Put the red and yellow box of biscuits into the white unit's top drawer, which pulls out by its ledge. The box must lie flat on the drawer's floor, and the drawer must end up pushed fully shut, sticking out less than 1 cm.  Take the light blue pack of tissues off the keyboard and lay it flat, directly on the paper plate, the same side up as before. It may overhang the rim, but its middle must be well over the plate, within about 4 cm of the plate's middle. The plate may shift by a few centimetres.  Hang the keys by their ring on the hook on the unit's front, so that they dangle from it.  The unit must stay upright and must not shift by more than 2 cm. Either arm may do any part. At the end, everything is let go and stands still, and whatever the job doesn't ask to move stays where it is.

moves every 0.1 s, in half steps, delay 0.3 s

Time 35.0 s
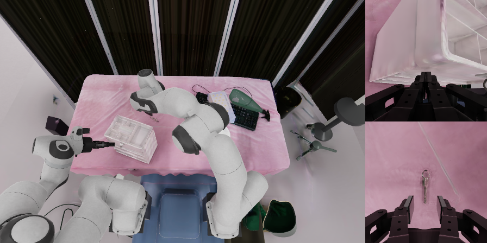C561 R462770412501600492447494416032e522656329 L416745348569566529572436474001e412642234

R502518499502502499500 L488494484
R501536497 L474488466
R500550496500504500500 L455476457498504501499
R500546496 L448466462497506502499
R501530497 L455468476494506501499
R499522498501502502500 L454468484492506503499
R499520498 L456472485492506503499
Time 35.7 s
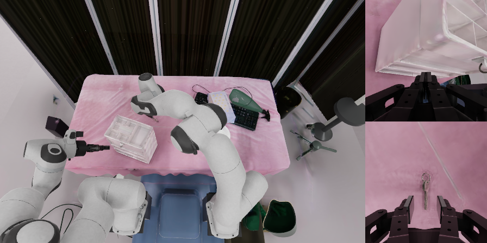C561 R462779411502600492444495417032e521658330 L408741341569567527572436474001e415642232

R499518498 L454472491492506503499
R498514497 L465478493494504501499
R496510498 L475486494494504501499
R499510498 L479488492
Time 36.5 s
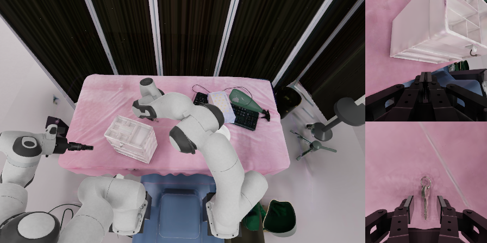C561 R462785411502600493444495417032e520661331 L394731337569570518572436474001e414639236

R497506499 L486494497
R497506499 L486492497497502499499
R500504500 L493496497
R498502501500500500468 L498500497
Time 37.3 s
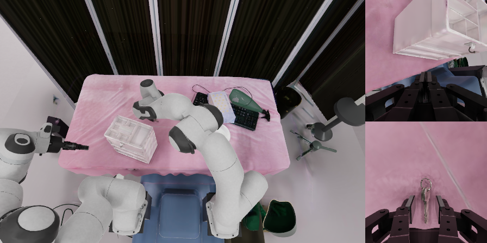C561 R462787411502600493444495417020e519663332 L391729336569571515572436474001e414637238

R502504499500500500493
R502504499500500500494
R502504499500500500494
hold
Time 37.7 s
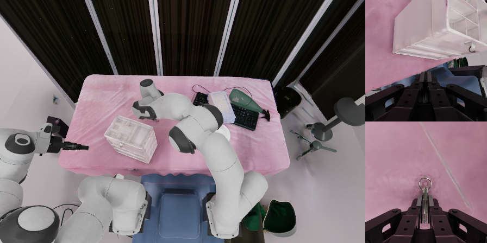C561 R462787411502600493444495417006e519662332 L391729336569571515572435475001e414637238

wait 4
R502478499500494500494
R502452499500488500494
R500410496502480499494
R497390492502474499494
R494388487502474496494
R496394486502474496494
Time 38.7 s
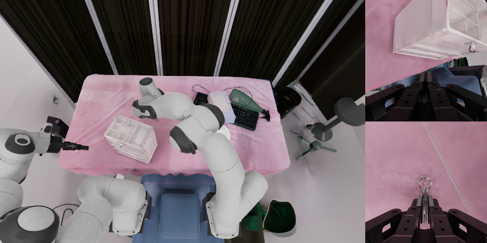C561 R462778411503600494452496413006e521658329 L391729336569571515572435475001e414637238

R494392487502474496494
R494390487501474497494
R493390485501472497494
R491394482502472496494
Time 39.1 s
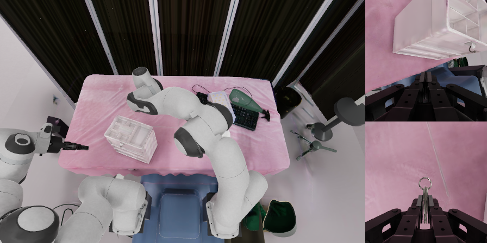C561 R460755409506600497470499405006e525648323 L391729336569571515572435475001e414638238

R487398468502470496494
R481400455502468496494
R474414439501466494494
R470428429503466493494
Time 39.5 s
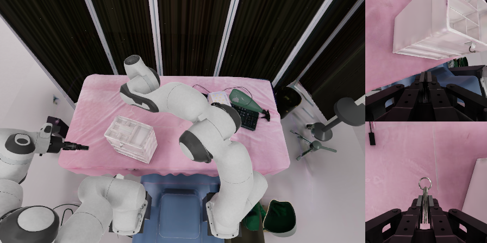C561 R458732405508600500492501400006e529641316 L391729336569571515572435475001e414638238

R470456429501472494494
R476474435502476496494
R479482440501480497494
R488488465502488499494
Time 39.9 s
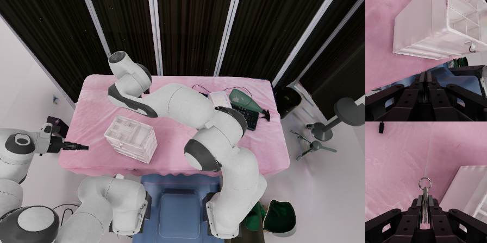C561 R451717391511599505516503401006e531635308 L391729336569571515572435475001e414638238

R486490462502488499494
R484496451501484497494
R470496429501482497494
R481492455502490499494
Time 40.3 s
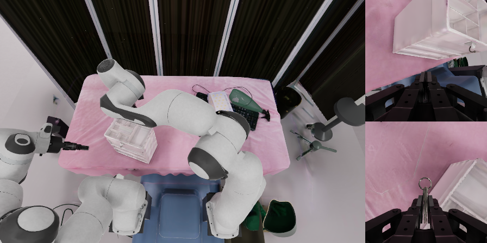C561 R448715382512599507527503404006e533632303 L391729336569571515572435475001e414638238

R488496465501490497494
R484498456501486497494
R472498428502482496494
R485494453503490498494
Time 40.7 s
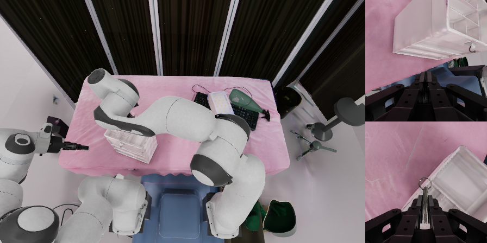C561 R443715372513599508537503407006e533631299 L391729336569571515572435475001e414638238

R490496464501492497494
R484498458499486498494
R468498430501482497494
R481496455503488498494
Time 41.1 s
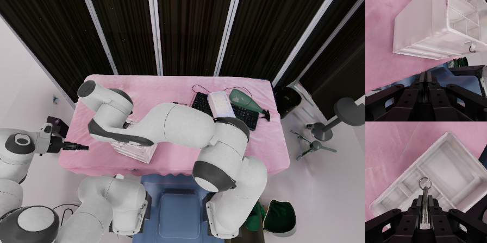C561 R439715361514598511546503411006e533630296 L391729336569571515572435475001e414638238

R490498464501490497494
R484500456501486497494
R470500429501482497494
R481498455501488497494
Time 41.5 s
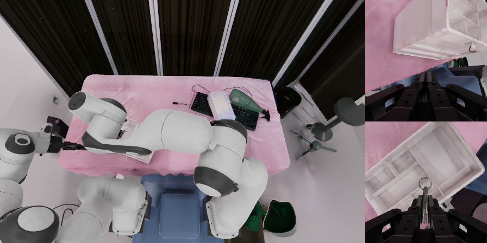C561 R434715351515598513555502417006e532630294 L391729336569571515572435475001e414638238

R488502470501490497494
R484506467501486497494
R481506458501488497494
R484510467501490497494
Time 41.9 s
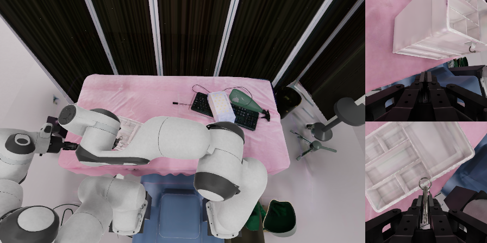C561 R430716340515598514563502422006e531630292 L391729336569571515572435475001e414638238

R491512485501490497494
R486516478502488499494
R489506483502494499494
R498508497502496499494
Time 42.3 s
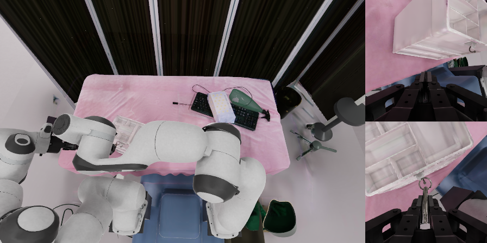C561 R426719333516597516570500429006e529630291 L391729336569571515572435475001e414638238

R500512504
R497516499500496500494
R496512498500496500494
R497508499500496500494
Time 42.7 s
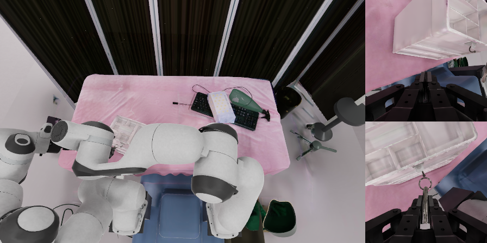C561 R425721331516597518573500432006e528631291 L391729336569571515572435475001e414638238

R497512499500496500494
R497514499500496500494
R500506500
hold
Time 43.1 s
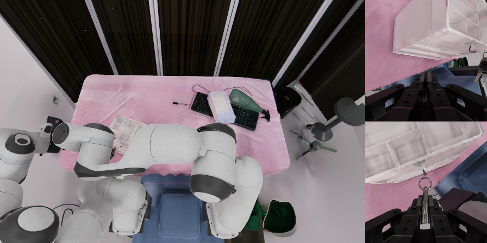C561 R424725330516597518575500434006e527631292 L391729336569571515572435475001e414638238

R500494500
R500496500
R500496500
R500496500
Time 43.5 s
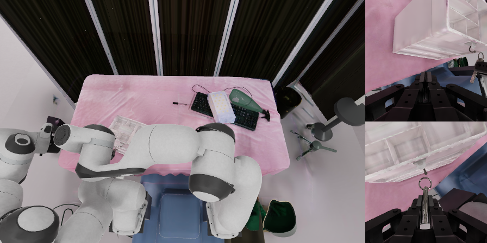C561 R424725330515597518576500435006e527632292 L391729336569571515572435475001e414638238

R500496500
R500496500
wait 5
R506506506
R513512513
R514516515
R509516511
R504510502
R500510500
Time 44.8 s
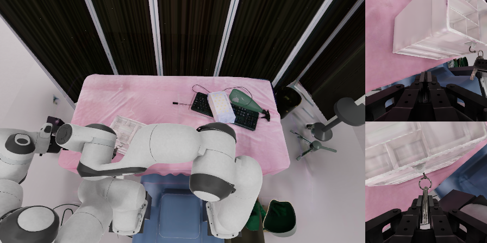C561 R426727332516597518576500435006e527631292 L391729336569571515572435475001e414638238

R498512501
R499512503
R498514501
R498514501
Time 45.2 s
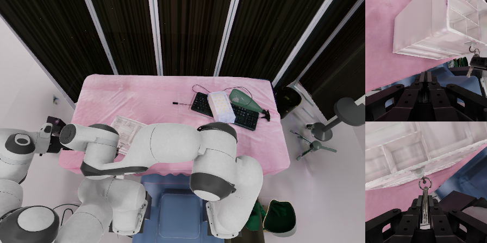C561 R427729333516597518576500435006e528631293 L391729336569571515572435475001e414638238

R498512501
R498508501
hold
hold
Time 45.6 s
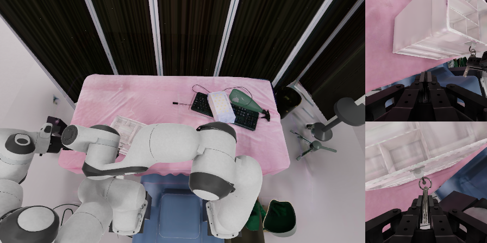C561 R427732333516597518576500435006e527632293 L391729336569571515572435475001e414638238

hold
R498500501500500500518
R498500501500500500518
R498500501500500500516
R499502498500500500507
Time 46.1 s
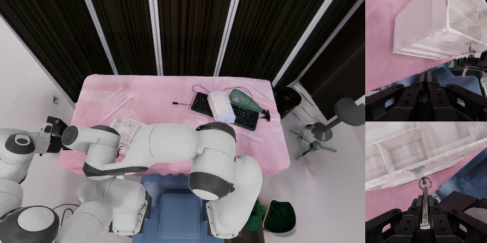C561 R427732333516597518576500435008e527632293 L391729336569571515572435475001e414638238

R499502498
hold
hold
hold
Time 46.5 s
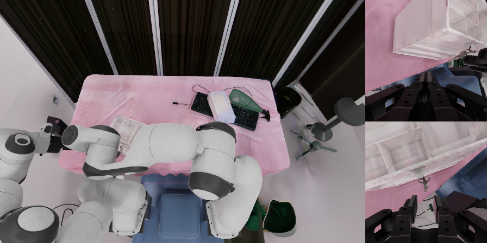C561 R427732333516597518576500435024e527632293 L391729336569571515572435475001e414638238

hold
hold
hold
hold
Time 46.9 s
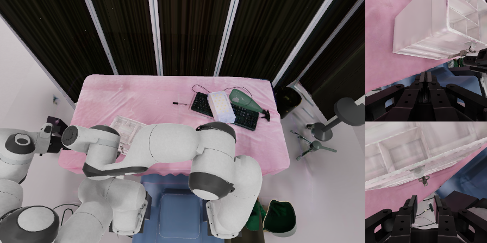C561 R427732333516597518576500435024e527632293 L391729336569571515572435475001e414638238

hold
hold
hold
hold
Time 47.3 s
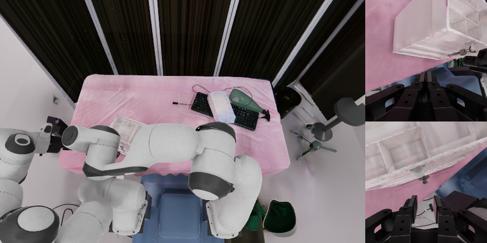C561 R427732333516597518576500435024e527632293 L391729336569571515572435475001e414638238

hold
R500476493496502505500 L501486513504504510540
R500454486490504511500 L504472528506506517540
R534434505487506513500 L516454549510510527540
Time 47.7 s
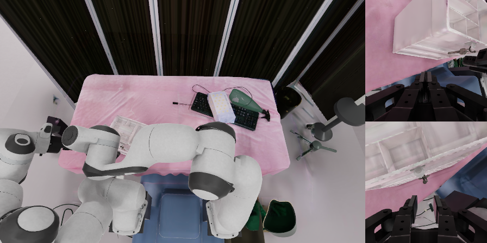C561 R427732333516597518576500435024e528631292 L391729336569571515572435475001e414638238

R567436529487508510500 L526450557512512530540
R577464541491508508500 L543464554510510524538
R562484532493506507500 L551482541507510515530
R555500525496504505500 L556492538507510512521
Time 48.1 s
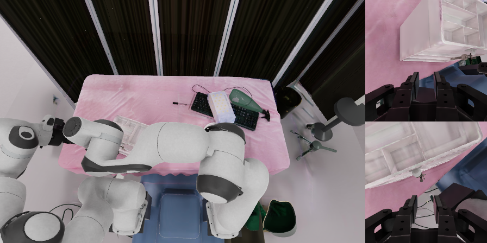C561 R430722333510599512573501432024e534628290 L392722344559579516579448466026e416638236

R538498519 L537490529505506508512
R541494521498504504500 L542492526503506505500
R547498523496506505500 L549498526503508505500
R564500535496506505500 L568496538504510507500
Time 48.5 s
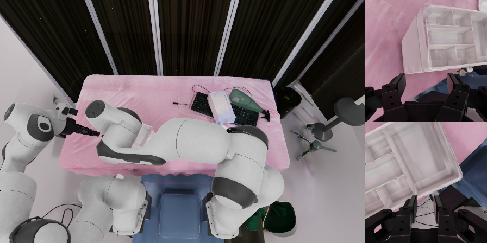C561 R444718342506600508570501428024e545624286 L403717354549586517582462457060e417639234

R544498525 L546498528502506503500
R537500517498502504500 L540498522504506502500
R545502524496504505500 L548500524503508505500
R567500536496506505500 L570500534503510505500e499484524
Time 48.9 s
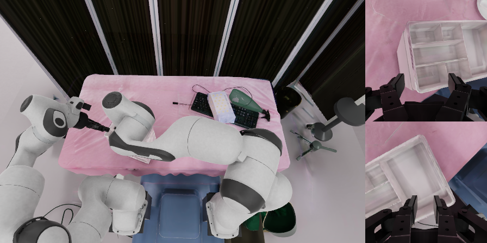C561 R454717348504600505567501426024e550623283 L414717359547587516580466451060e416639235

R545498524 L549502526501506502500e500484523
R535500514498502504500 L538502523501506502500
R544504522498504504500 L549500526504508502500
R566502539499506506500 L572498536503510505500
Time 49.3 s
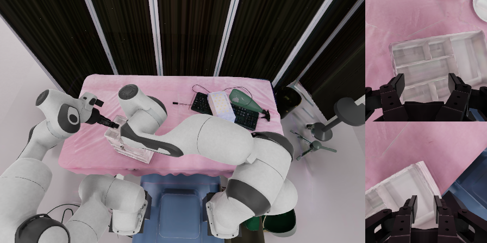C561 R464717354502600503564501423024e555622281 L425717364545588515578470446060e414637238

R544498525 L546504525502506503500
R536500516498502504500 L540502522502506503500
R544502522496504505500 L548498524504508502500
R565500537496506505500 L570500534503510505500
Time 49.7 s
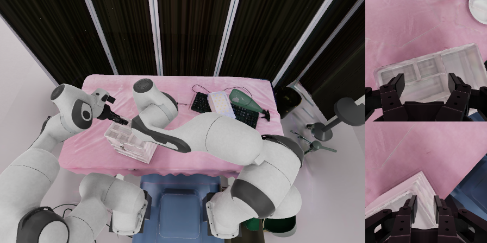C561 R474717360499600503562502421024e559621279 L436717370543589515576473440060e413635243

R543498523 L550504528500506504500
R533500515498504504500 L539502525500506504500
R543504520498504504500 L547498527504508502500
R566502539498506504500 L570502534505510504500
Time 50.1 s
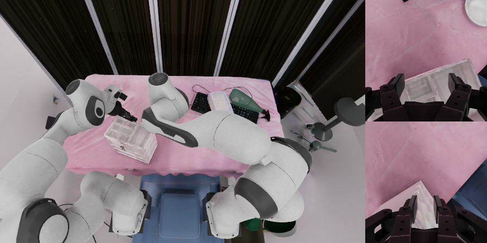C561 R484717366497600501559502419024e562621278 L446717375541590515573477436060e413632249

R543500523 L549506526499506503500
R534504517498502504500 L541504524499506503500
R544506522498504504500 L547502527504508502500
R565508537497506507500 L571508531505510504500
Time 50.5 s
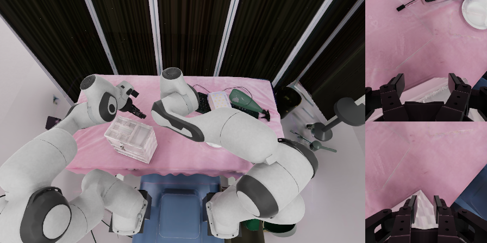C561 R494717372495600500556502417024e563621278 L457718380539591514570481431060e414629257

R543504523 L551510525502506503500
R531506516499502503500 L541510524499506503500e531484542
R540510522499506503500 L546510525501508502500
R563514536498508504500 L569518532502510503500
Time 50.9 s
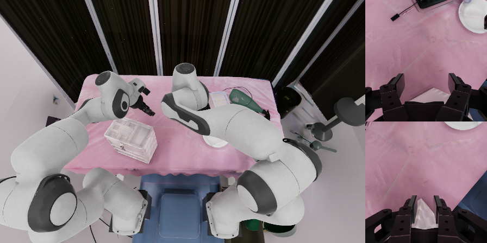C561 R504719378492600498553502415024e565621279 L468719385538592515566485427060e417626266

R545512526 L549514526502508503500
R532512520499502503500 L540512522501508502500
R536514524499504503500 L545514524503508501500
R560520536498506504500 L568526531503510501500
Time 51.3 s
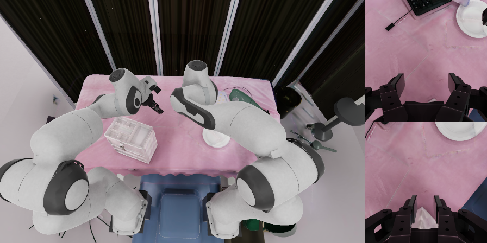C561 R514721383491600497550502413024e565621280 L478721390536592514562487422060e423623275

R542514526 L550522523501506502500
R530514522499502503500 L540520522501506502500
R536518524500504504500 L544520522503510501500
R559526534499506506500 L566534527503512501500
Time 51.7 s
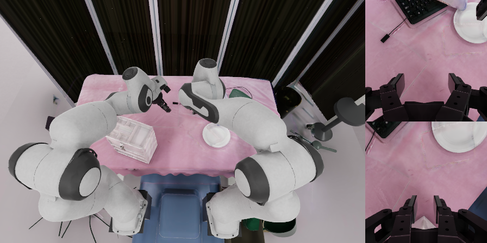C561 R524724389489599497547502412024e565622284 L488725395536592514558489419060e430622284

R541518524 L548528524501506502500
R530514522499502503500 L540520522503506501500
R535518526499504503500 L544520522503508501500
R559530534499506503500 L564536526503510501500
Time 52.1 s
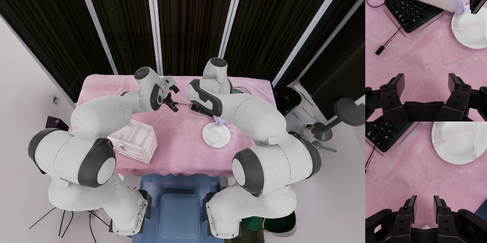C561 R533728395487599496544502410024e564622288 L498730399536593513553492415060e438622292

R539520525 L549532522501506502500
R528516523500504504500 L541524521500506500500
R536518524499506506500 L544522522503510501500
R559528534498506504500 L564534526503512501500
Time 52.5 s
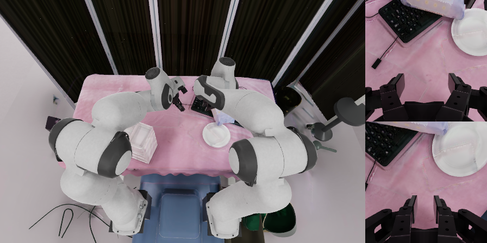C561 R541732400486599496541502409024e563623293 L507735403535593513548494413060e446624298

R539520525 L549530519501506502500
R526514524500502504500 L542524519500506500500
R537518526500504504500 L545524524503508501500
R562530535500506504500 L565538528503510501500
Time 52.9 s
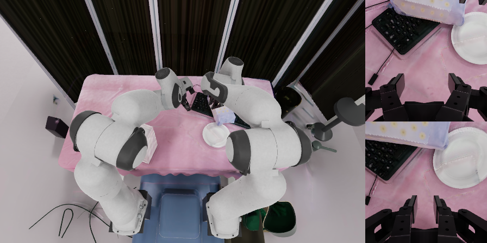C561 R551737406484599496537502407024e562625300 L518741407535593512542496410060e457627305

R538522523 L548532520501506502500
R525516522499504503500 L542522519502508499500
R536516527499506503500 L546522521503510501500
R558528537498506504500 L564538526501510502500
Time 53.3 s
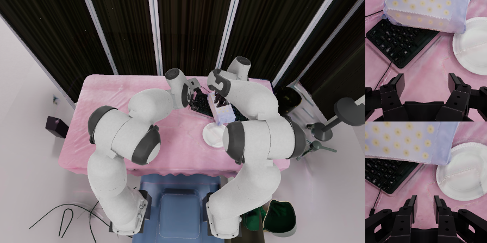C561 R561742411482598497534503406024e561627307 L527747412535593512538498407060e465632311

R540522522 L548534520501506502500
R530514522500502504500 L543524520502506499500
R536514527500504504500 L546522521502510499500
R559528534499506506500 L564538526501510502500
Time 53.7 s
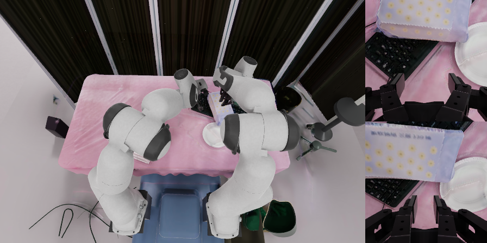C561 R570747417481598496531502405024e561631314 L537752416535593512532500405060e473638316

R539524525 L548532520501506502500
R529516524499504503500 L540524515501506502500
R533514527499506503500 L538520516503508501500
R551524529500506504500 L548528520501508502500e519538531
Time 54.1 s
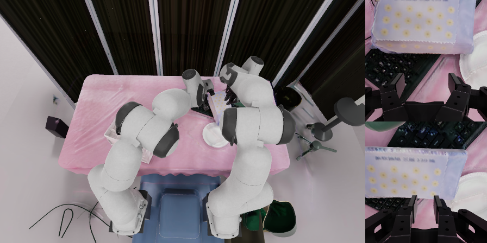C561 R579751422478598496528503404024e563635322 L547758420535593511526502404060e479644321

R541522524 L538528516500506500500e515534528
R522512520500502504500 L515510509
R515506517
R523510514499502503500 L504504495
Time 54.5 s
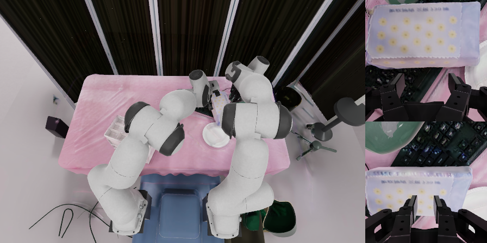C561 R588755427477597498524503403024e564640328 L554761424535593511522503402060e482650325

R519510512 L504506495
R510506508499502503500 L502504499
R507504507
R510506505
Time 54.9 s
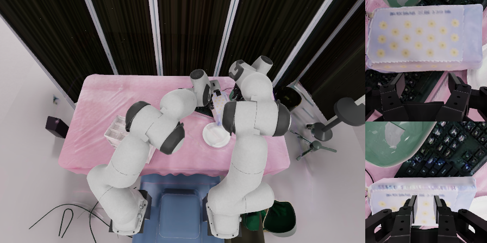C561 R592757430477597497523503403024e566643332 L555761424535593511521503402060e482651326

R510504508499502503500
R510506508
R506504506
hold
